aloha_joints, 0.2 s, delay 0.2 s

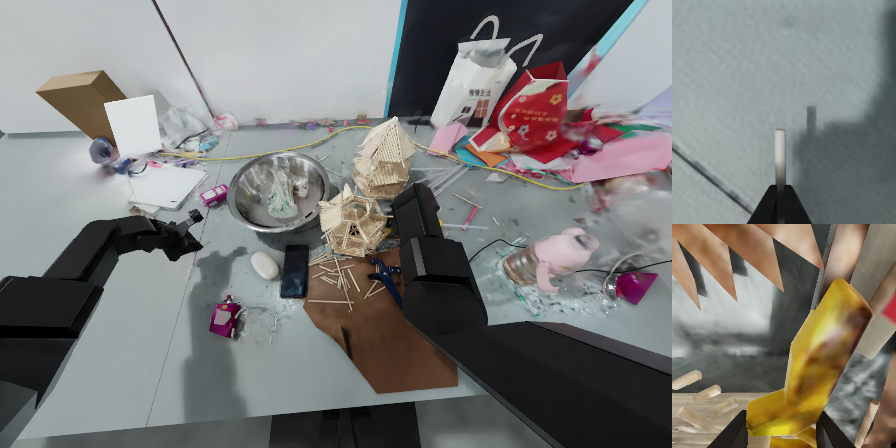R joints -25 -8 -6 -60 -25 -74 74, 537 -145 36, 0 33 -94, -97 -21 -7, 30. L joints 14 -43 -9 56 19 -58 -42, 478 456 49, 19 -20 -96, -70 -72 1, 3. Torso joints 0. Base. Camera 217 25 650, 49 1 -87, 0 -100 -1
[0.236, -0.754, -0.158, 0.978, 0.325, -1.006, -0.729, 0.03, -0.440, -0.136, -0.100, -1.054, -0.430, -1.287, 1.300, 0.30, 0.000, 0.000, 0.000, 0.000]

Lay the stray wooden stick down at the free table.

[0.197, -0.760, -0.196, 1.107, 0.303, -1.064, -0.716, 0.01, -0.280, -0.093, -0.051, -1.349, -0.475, -1.272, 1.351, 0.23, 0.000, 0.000, 0.000, 0.000]
